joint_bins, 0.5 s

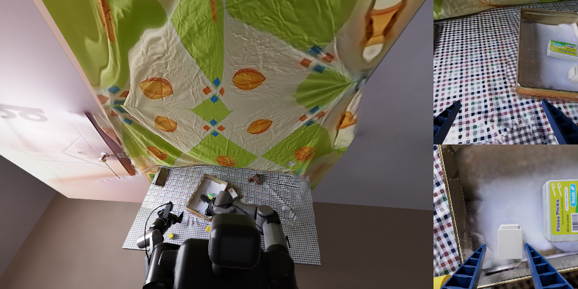R joints -67 -18 77 -71 124 -56 104, 380 87 49, 16 29 -94, 86 -51 -1, 50. L joints 22 10 21 -121 -124 -54 -47, 337 312 125, 78 -21 -59, -24 -97 2, 101. Camera -62 17 1338, 63 4 -78, 7 -100 1

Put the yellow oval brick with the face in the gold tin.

130 83 133 36 150 123 167 158 128 128 128 128 128 128 128 255
